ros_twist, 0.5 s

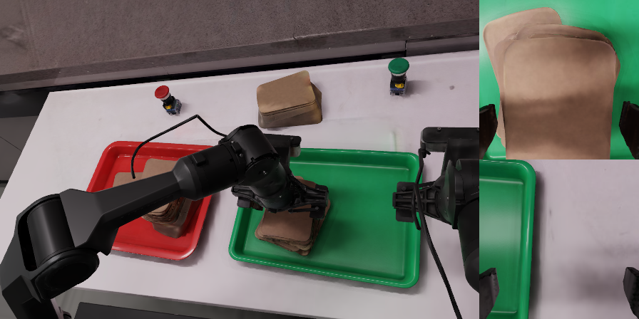R 257 -301 130, 35 -1 -93, -4 -100 0, 99. L 276 -47 66, 9 -1 -100, -13 -99 0, 99. Camera 10 -212 716, 46 34 -82, 14 -94 -31

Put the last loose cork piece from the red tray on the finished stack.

right_twist: {linear: {x: 0.000, y: 0.000, z: 0.000}, angular: {x: 0.00, y: 0.00, z: 0.00}}
right_gripper: {position: 0.100}
left_twist: {linear: {x: 0.011, y: 0.107, z: 0.067}, angular: {x: 0.00, y: 0.00, z: 0.00}}
left_gripper: {position: 0.099}
